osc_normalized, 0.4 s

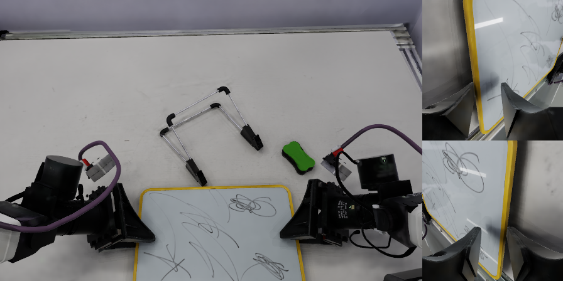R 154 -160 25, 29 68 -67, 3 -71 -71, 31. L 158 121 26, 27 -69 -68, 2 -70 71, 33. Camera -115 -2 715, 58 -1 -82, -3 -100 -1

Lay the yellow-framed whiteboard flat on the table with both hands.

[-0.001, -0.001, -0.020, -0.444, -0.010, -0.003, 0.49, -0.003, 0.000, -0.013, 0.439, 0.001, 0.002, 0.48]
